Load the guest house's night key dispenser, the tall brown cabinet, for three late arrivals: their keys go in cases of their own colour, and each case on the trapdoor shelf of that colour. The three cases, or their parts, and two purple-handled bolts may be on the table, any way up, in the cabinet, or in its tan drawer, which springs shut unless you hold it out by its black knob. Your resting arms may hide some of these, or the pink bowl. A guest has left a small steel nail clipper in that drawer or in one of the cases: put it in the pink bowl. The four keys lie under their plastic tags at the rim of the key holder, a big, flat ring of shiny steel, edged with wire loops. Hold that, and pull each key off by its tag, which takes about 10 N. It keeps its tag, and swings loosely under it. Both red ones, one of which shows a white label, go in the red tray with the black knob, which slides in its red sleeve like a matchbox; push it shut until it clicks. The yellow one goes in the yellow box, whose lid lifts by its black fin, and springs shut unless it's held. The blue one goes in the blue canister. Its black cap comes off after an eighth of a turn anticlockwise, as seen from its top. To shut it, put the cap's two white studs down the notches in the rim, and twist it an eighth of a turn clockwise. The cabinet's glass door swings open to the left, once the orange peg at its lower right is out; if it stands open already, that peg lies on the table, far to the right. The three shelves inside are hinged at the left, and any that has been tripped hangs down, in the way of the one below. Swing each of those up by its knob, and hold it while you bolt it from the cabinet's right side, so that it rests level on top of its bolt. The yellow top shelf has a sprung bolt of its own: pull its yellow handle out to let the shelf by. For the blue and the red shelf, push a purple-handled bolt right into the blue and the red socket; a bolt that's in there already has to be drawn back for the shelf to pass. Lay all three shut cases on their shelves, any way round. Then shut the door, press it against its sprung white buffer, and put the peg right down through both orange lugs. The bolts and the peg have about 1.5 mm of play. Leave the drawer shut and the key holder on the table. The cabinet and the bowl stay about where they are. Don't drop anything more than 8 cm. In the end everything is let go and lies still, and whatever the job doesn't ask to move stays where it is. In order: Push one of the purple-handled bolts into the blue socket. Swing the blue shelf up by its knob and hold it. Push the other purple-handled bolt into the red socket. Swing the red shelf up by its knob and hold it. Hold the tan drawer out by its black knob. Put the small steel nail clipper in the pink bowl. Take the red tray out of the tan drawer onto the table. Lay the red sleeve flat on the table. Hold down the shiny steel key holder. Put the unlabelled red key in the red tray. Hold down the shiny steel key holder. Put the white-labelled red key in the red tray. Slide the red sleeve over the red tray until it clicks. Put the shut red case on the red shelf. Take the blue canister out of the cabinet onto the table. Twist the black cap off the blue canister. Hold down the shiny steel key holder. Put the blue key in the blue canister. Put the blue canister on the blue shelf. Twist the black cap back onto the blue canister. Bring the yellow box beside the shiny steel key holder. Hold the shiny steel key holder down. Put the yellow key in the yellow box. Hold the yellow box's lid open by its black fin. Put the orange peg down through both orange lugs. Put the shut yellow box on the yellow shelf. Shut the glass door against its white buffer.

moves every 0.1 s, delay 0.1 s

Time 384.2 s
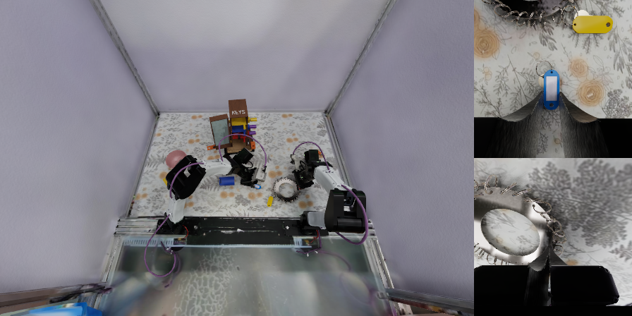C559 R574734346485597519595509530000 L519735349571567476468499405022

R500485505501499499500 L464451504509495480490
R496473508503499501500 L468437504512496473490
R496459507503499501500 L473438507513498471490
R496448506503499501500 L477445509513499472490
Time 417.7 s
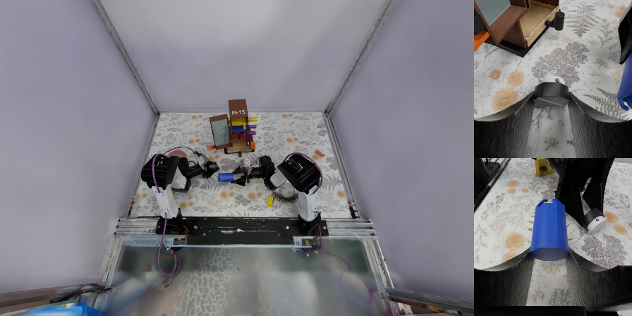C559 R486721356401510497496493600046 L466731378584517552552500415046

R509476492508496504490
R508474494509497505490
R508471496510497506490
R507473497510497506490
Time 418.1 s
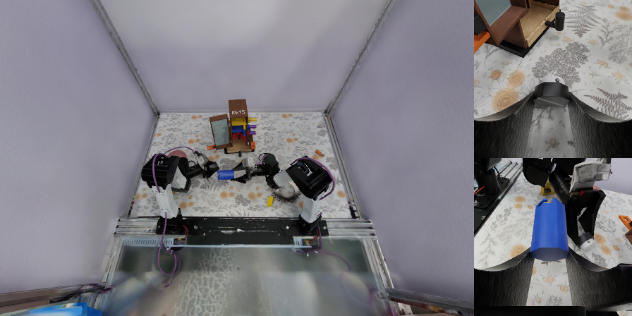C559 R486709354400503492492482598046 L467731379584517552552500415046

R506482498508498504490 L500493499
R505493500505500502490 L500486499
R504501501 L500473499
R504503502 L500461499
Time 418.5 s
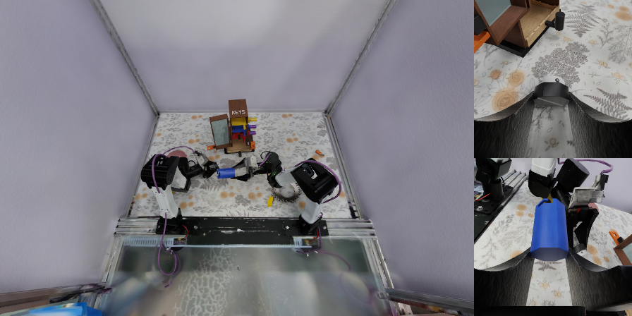C559 R487702352401499489489475596046 L467730379584517552552499415046

R503503502 L499466488506502504490
R503504502 L497480476509504508490
R504504502 L496493468512506512490
R504504502 L495499464514506514490
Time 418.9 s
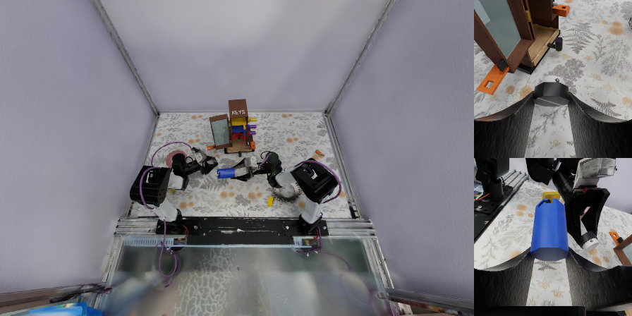C559 R487702352401499489489475596046 L466717377584514552552509415046

R504503502 L496495467518507515490
R504504503 L497491469521508515490
R504503502 L497492470522508515490
R503504502 L496494469521508515490
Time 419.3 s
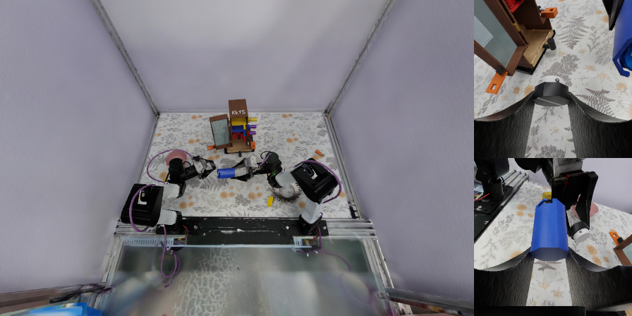C559 R487702352401499489489475596046 L465712370585514551545531416046

R504504502 L496496468520509515490
R504503503 L497497468519509515490
R504504502 L497499468518509516490
R504504502 L497502467517509516490
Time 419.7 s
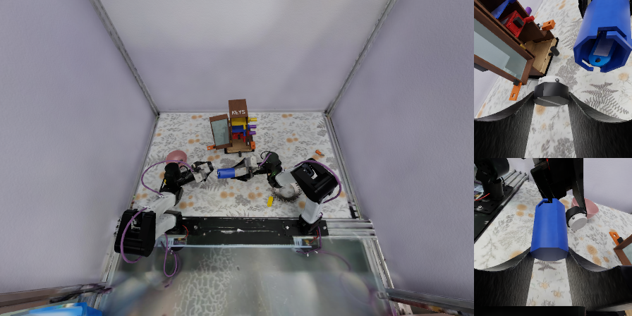C559 R487702352401499488489475596046 L464705363586512550535557426046

R503503502 L496500468517508516490
R504503503 L496500471516508515490
R504504503 L498506477510507512490
R504504503 L499508479508506512490
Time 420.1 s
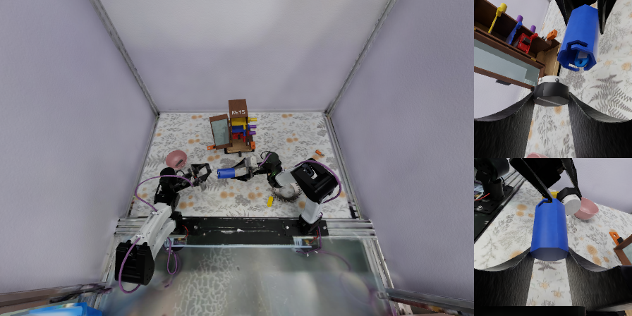C559 R487702352401499488489475596046 L463698356587512548523577440046

R503504503 L499507481507506511490
R504504503 L499502481509505510490
R503504503 L504498486509505507490
R503504503 L508500490506504505490
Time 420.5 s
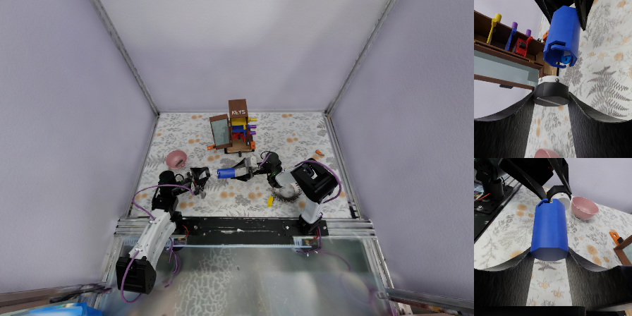C559 R487702352401499488489475596046 L462699351587516546513584447046

R502504503 L510503495503503504490
R502504504 L509504497502501504490
R502504504 L507503500502499503490
R501504504 L505502501503499503490
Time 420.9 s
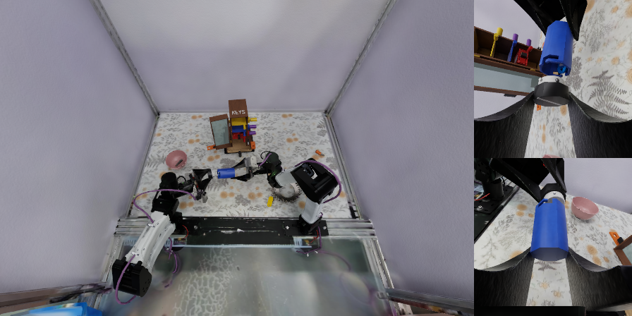C559 R487702352401499488489475596046 L466698349589516543508586450046

R501504504 L502501502502498502490
R501504504 L499501504502498501490
R502504504 L498500503502498501490
R501504504 L498499503
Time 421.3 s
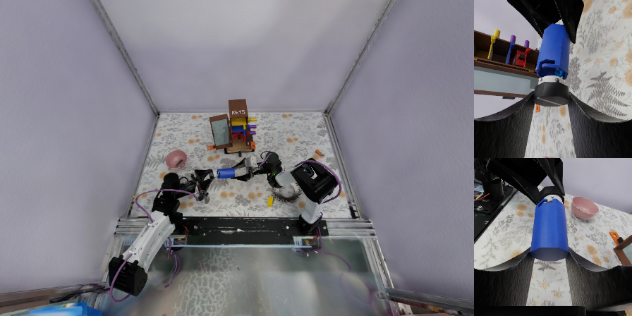C559 R487702352401499488489475596046 L467699349589518543507586450046

R501504504 L499499502
R502504504
R501504503
R501504503
R501504503
R502504503
R502504503
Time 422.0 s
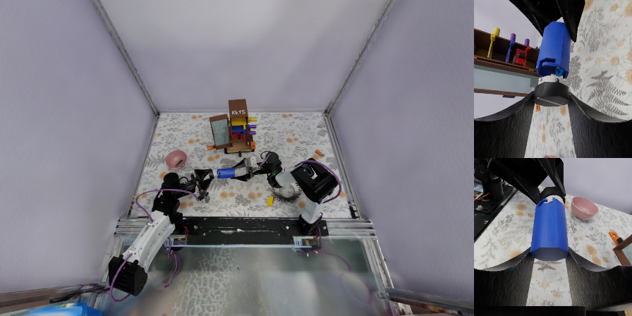C559 R487702352401499488489474596046 L467699349588518544507586450046

R502504503
R502504503
R502504503
R502504503
